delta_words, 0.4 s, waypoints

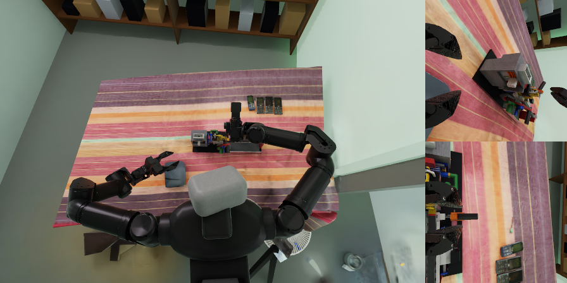R 90 1085 439, -1 87 49, 100 2 -2, 31. L -241 1201 274, 70 49 52, 60 -1 -80, 57. Camera 1286, -1 96 30, 100 2 0

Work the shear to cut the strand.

R right 2 down 40 away 32 tipright 1 open 1 L right 0 open 1
